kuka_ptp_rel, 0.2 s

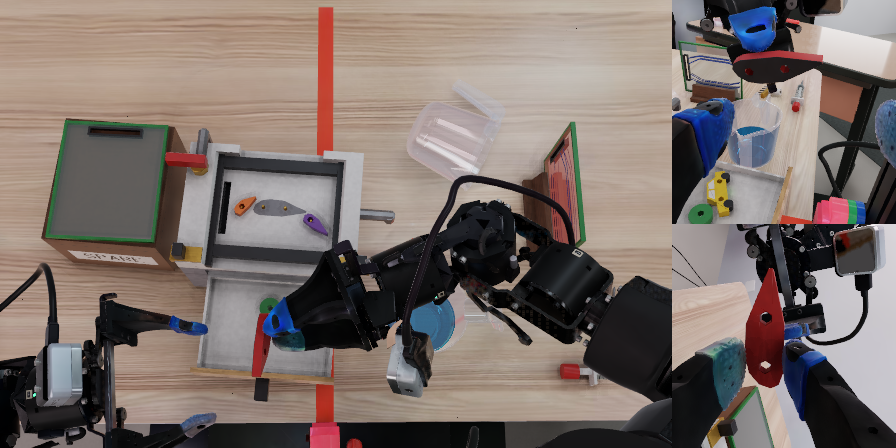R joints 34 42 -70 91 -39 -1 62, 148 39 235, -37 92 -10, 27 21 94, 18. L joints -6 -72 70 93 -11 -25 -71, 115 99 233, 13 -99 10, -99 -13 8, 70. Camera 44 -13 896, 29 0 -96, -1 -100 0

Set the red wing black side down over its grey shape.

R: PTP_REL {A1 -0.06, A2 -1.54, A3 0.68, A4 -1.16, A5 -2.63, A6 -2.64, A7 2.43}
R: GRIP(6.3)
L: PTP_REL {A1 0.04, A2 0.21, A3 -0.05, A4 -0.19, A5 0.09, A6 -0.01, A7 0.01}
L: GRIP(71.0)
